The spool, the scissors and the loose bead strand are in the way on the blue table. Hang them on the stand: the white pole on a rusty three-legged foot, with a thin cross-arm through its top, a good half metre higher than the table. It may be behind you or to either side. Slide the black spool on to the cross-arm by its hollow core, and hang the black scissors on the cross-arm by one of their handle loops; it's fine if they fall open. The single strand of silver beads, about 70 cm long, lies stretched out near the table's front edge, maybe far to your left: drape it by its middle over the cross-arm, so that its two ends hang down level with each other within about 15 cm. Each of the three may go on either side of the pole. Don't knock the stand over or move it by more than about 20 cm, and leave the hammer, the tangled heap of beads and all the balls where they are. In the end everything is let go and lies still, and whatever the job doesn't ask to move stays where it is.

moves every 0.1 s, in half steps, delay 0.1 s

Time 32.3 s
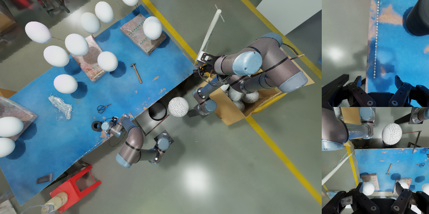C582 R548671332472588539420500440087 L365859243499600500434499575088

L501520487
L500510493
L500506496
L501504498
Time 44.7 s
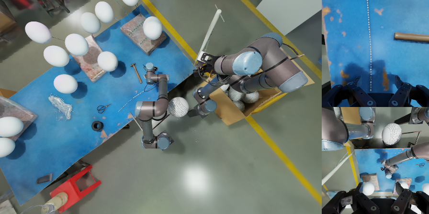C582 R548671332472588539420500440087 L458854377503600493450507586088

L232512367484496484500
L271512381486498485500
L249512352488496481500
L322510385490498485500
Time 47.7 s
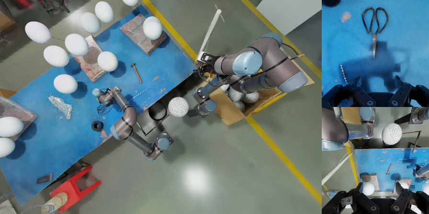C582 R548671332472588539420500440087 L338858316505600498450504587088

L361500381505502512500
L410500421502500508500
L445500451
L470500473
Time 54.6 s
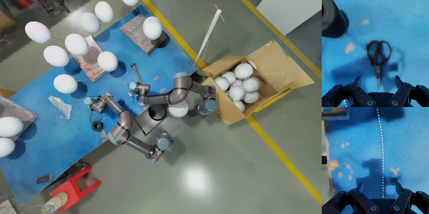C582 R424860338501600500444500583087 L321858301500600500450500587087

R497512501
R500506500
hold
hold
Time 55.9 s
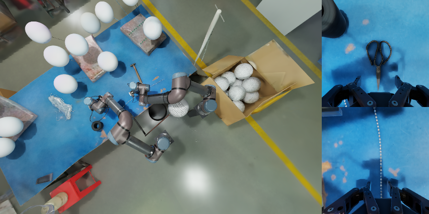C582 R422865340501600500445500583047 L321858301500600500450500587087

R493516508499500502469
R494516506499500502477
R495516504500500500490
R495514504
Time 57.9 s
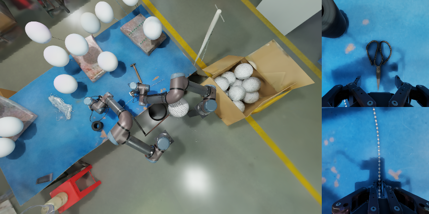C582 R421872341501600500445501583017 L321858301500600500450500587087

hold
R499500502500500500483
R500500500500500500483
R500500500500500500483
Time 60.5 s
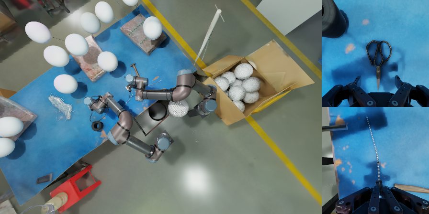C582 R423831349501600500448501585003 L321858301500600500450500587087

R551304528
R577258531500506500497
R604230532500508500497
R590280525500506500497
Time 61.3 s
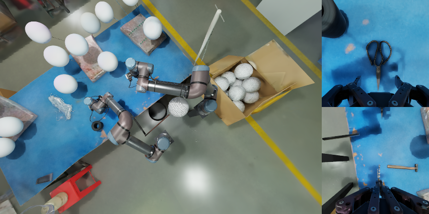C582 R443777355501600500452500588003 L321858301500600500450500587087

R544428505
R524464503
R511484502
R504494500
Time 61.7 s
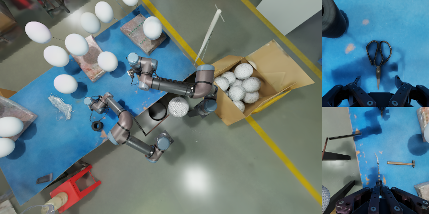C582 R448768356501600500453500588003 L321858301500600500450500587087

hold
R496506500
R496508500
R496508500
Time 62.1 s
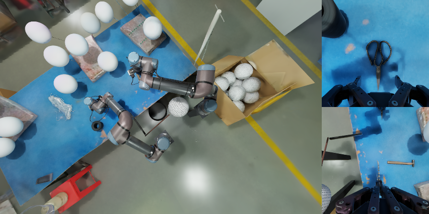C582 R449767356501600500453500588003 L321858301500600500450500587087

R496508500
R496508500
R498508499
hold
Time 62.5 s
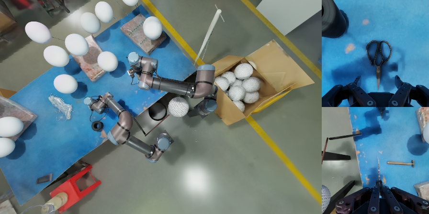C582 R448768356500600500453500588003 L321858301500600500450500587087

hold
hold
hold
hold
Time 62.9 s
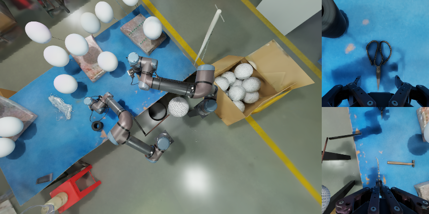C582 R448768356501600500453500588003 L321858301500600500450500587087

hold
hold
hold
hold
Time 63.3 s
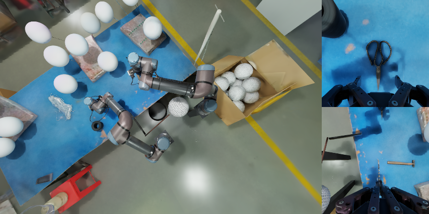C582 R448768356501600500453501588003 L321858301500600500450500587087

hold
hold
hold
R506494510
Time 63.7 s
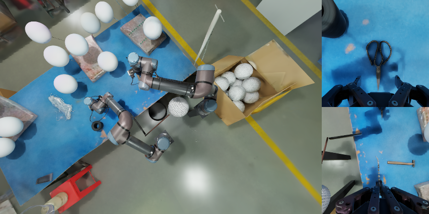C582 R448768356501600500453501588003 L321858301500600500450500587087

R522484538500502504497
R549470582499504509497
R586450634500504516497
R630434681501506522497
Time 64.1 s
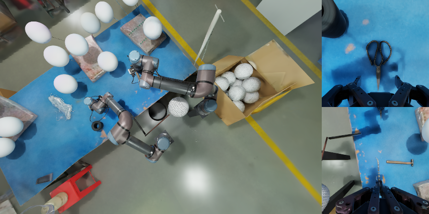C582 R451766360499600500453500589003 L321858301500600500450500587087

R675416722504506528497
R650430682505506524497
R690420698510506527497
R644442641508506518497
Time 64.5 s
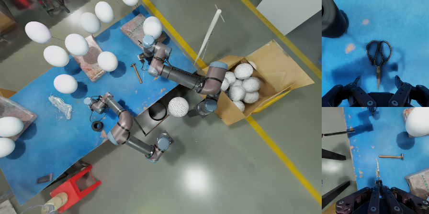C582 R470756386488599501456493590003 L321858301500600500450500587087

R696426664514506524497
R653444623510506518497
R713426647517506522497
R667444610513504517497
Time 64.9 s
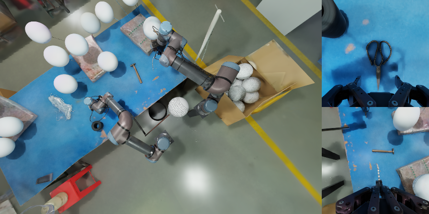C582 R490748403479598506459485590003 L321858301500600500450500587087

R731428627521506519497
R682444593517506515497
R745428605527508518497
R690444575521506512497
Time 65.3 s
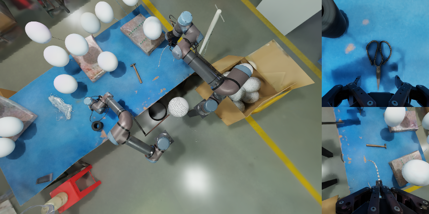C582 R512741416473595513463477590003 L321858301500600500450500587087

R752430577529508515497
R693446554524506510497
R750434548532508509497
R692450532525506508497
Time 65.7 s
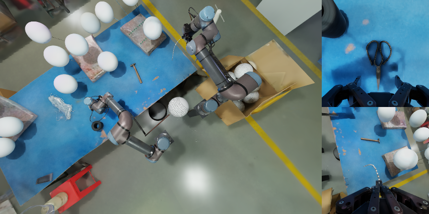C582 R538733425468592524467465588003 L321858301500600500450500587087

R742438522534508506497
R774432504540510503497
R726444499532508500497
R743440481536510498497
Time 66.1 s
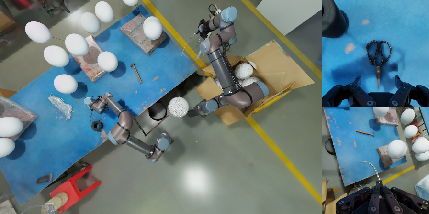C582 R571725429467586539471451582003 L321858301500600500450500587087

R742442464538510495497
R741444450538510490497
R726448440537510489497
R688456441532510489497
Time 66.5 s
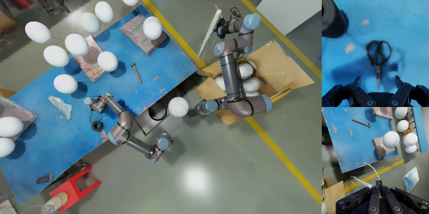C582 R599717425471579553473440575003 L321858301500600500450500587087

R638468451524508491497
R588480466516506493497
R551490481509504496497
R525496489
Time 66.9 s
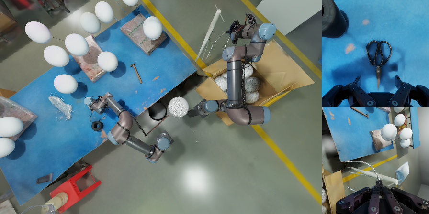C582 R614714419475575561473434570003 L321858301500600500450500587087

R512500495
R505502499
hold
hold
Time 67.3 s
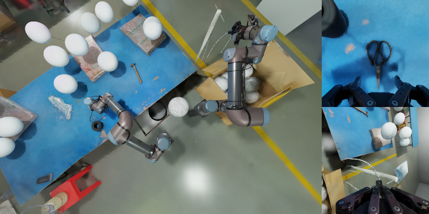C582 R617713418476574563473433569003 L321858301500600500450500587087

hold
hold
hold
hold
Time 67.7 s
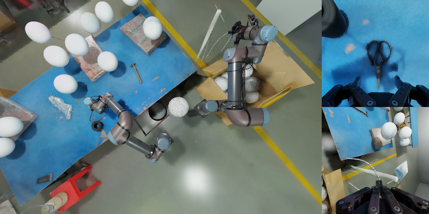C582 R617713418476574563473433569003 L321858301500600500450500587087

hold
hold
hold
hold
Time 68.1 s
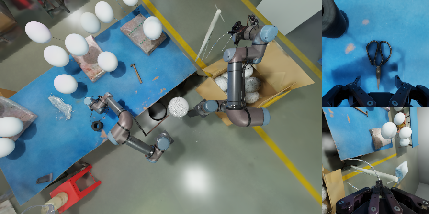C582 R617714418476574563473433569003 L321858301500600500450500587087

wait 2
R499496506
R495490527498498499497
R493482559494498499497
R488474595492498498497
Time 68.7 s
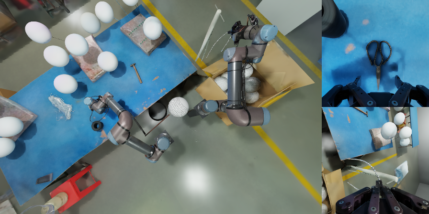C582 R617713420476575562473433570003 L321858301500600500450500587087

R482470633489498496497
R476474667487498495497
R471482694485498494497
R464496714483498493497
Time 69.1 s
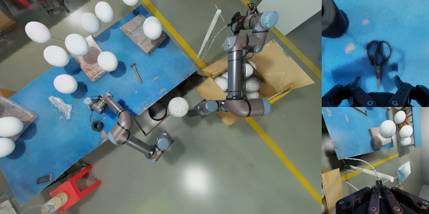C582 R614710437477578558471437573003 L321858301500600500450500587087

R461514723483498493497
R457532723483498493497
R456548713483498493497
R457560695483498493497
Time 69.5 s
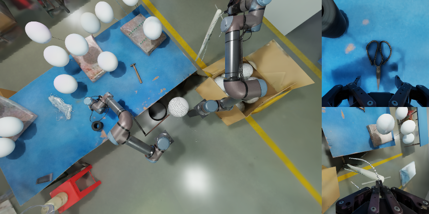C582 R610711460478582553469443576003 L321858301500600500450500587087

R460566669485498494497
R468562637489498496497
R476552600490500497497
R486536564
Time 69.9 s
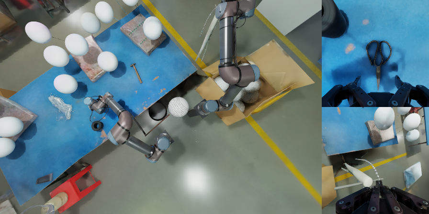C582 R605718481480586548467448579003 L321858301500600500450500587087

R492522537
R496512519
R498506511
R500502504
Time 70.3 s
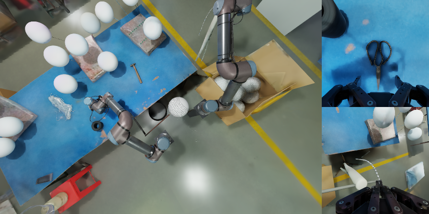C582 R604721487481587546467450580003 L321858301500600500450500587087

hold
hold
hold
hold
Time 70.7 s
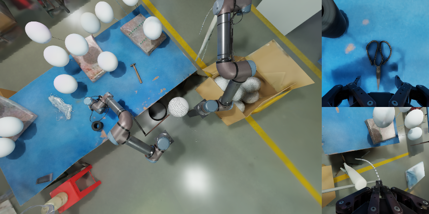C582 R604721488481587546467451580003 L321858301500600500450500587087

hold
R500504500
R500506500
R500510500
R500510500
R500508500
R501506498
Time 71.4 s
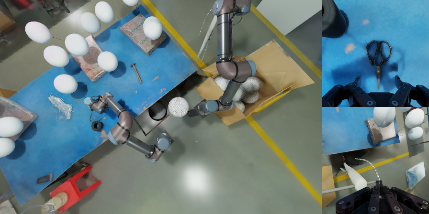C582 R604723488481587545467451581003 L321858301500600500450500587087

R501504498503498499497
R501504498
R501504498
R501504498
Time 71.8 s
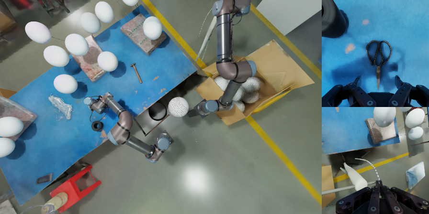C582 R604724488481587546467450580003 L321858301500600500450500587087

R501504498
R501504498
R501504498
R501504498
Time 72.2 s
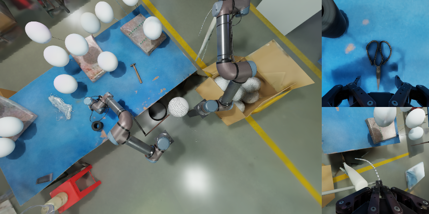C582 R604725488481587546466450580003 L321858301500600500450500587087

R501504498
R501504498
hold
R501500498500500500518
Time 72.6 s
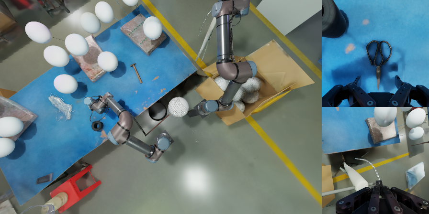C582 R604726488481587546466450580003 L321858301500600500450500587087

R501498498500500500518
R501498498500500500518
R501498498500500500518
R501498498500500500509
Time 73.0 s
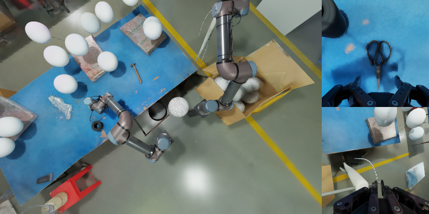C582 R604726488481587546466450580022 L321858301500600500450500587087

hold
hold
hold
hold
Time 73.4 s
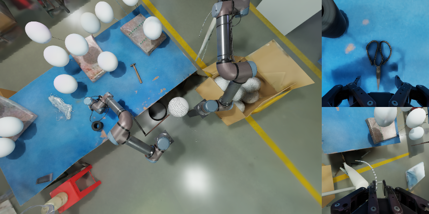C582 R604726488481587546466450580021 L321858301500600500450500587087

hold
hold
hold
hold
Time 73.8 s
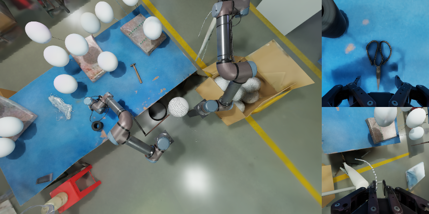C582 R604726488481587546466450580021 L321858301500600500450500587087

hold
hold
hold
hold
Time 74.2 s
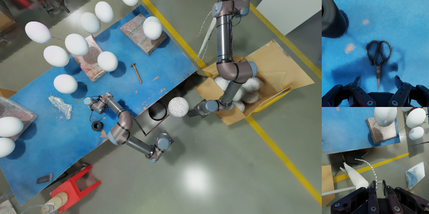C582 R604726488481587546466450580021 L321858301500600500450500587087

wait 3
R495498497
R485494486497506501500
R469486470496514500500
R452476448492522498500
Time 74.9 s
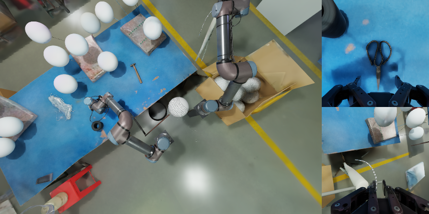C582 R603725487481587546467451580021 L321858301500600500450500587087

R437468426491532495500
R426460405491540495500
R421450386494548494500
R420444372497554494500
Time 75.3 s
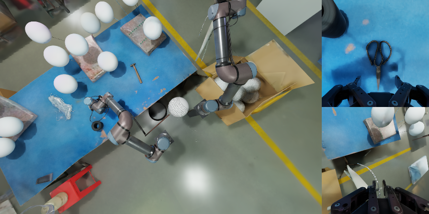C582 R595721478489589545478454586021 L321858301500600500450500587087

R426438359501560494500
R434434352507562492500
R442432350511562493500
R455430352517560494500
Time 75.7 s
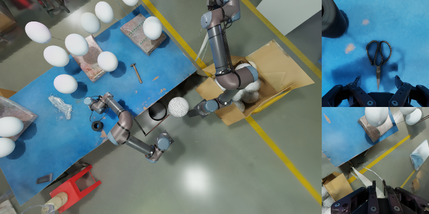C582 R586714461503589546498454589021 L321858301500600500450500587087

R465432359521558496500
R477434370524552498500
R485440384526546499500
R492448403525540501500
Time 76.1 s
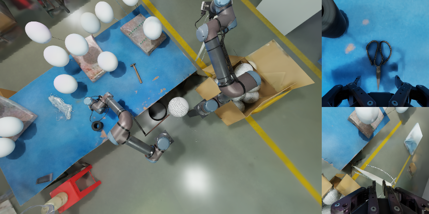C582 R582706447515585551516447584021 L321858301500600500450500587087

R497456422522532502500
R499468443518522501500
R501480463511514502500
R501490479506508501500
